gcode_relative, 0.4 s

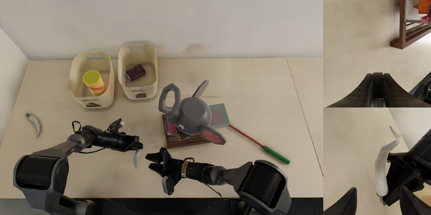R 168 61 108, 25 90 -34, 52 17 84, 46. L 237 114 76, 1 -71 -71, 4 -71 71, 12. Camera 21 8 915, 42 1 -91, 0 -100 -1

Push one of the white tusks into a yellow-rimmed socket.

T1 G91 G1 X0.0 Y-0.2 Z-0.3 A0.2 B0.1 C0.2 S45.9
T2 G91 G1 X0.4 Y0.2 Z-0.1 A0.0 B0.0 C0.0 S5.0
